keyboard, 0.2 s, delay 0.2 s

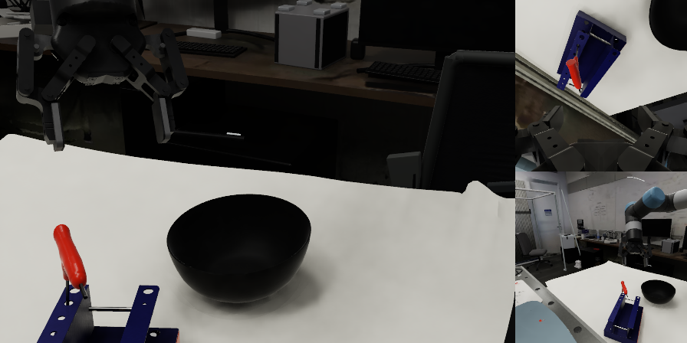R -127 204 525, 18 82 -54, 90 9 43, 85. Camera 436, 0 41 91, 100 0 0

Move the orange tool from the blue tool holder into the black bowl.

> a4 f4 s1
